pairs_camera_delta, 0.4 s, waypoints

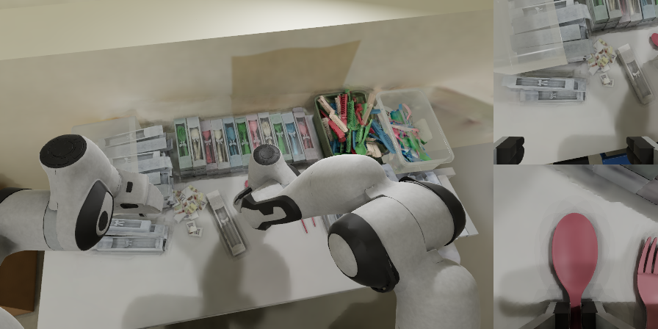R 45 104 1126, -2 46 89, 79 -54 30, 9. L -280 107 782, 1 46 89, 100 0 -1, 78. Camera 1062, 2 -47 -88

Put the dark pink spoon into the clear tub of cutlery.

R: position x=+108 y=-69 z=-93 rotation rx=-0.7 ry=+3.0 rz=+6.0 grip=-3
